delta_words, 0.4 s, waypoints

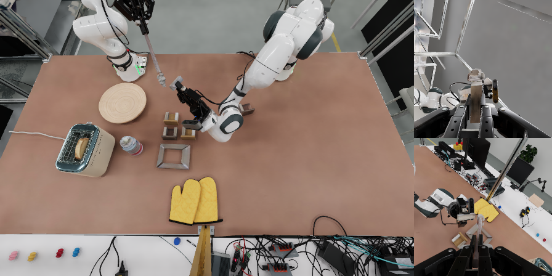R -212 379 526, 26 65 -72, -72 -36 -59, 8. L -122 524 418, -58 -74 34, 64 -67 -38, 17. Camera 931, -1 94 35, 100 1 0

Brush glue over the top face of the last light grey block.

R right 1 up 1 near 2 tipaway 0 close 8 L left 1 tipaway 0 close 17
